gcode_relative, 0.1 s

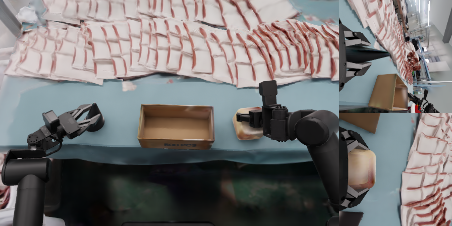R 506 -314 76, 53 8 -84, 14 -99 0, 89. L 502 280 94, 66 -71 -25, -75 -65 -14, 43. Camera 145 -1 853, 42 0 -91, 0 -100 1

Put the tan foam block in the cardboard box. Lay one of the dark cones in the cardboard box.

T1 G91 G1 X0.4 Y7.4 Z12.4 A-0.7 B-0.1 C-0.4 S48.4
T2 G91 G1 X0.9 Y0.4 Z5.5 A-1.5 B1.4 C0.8 S0.0
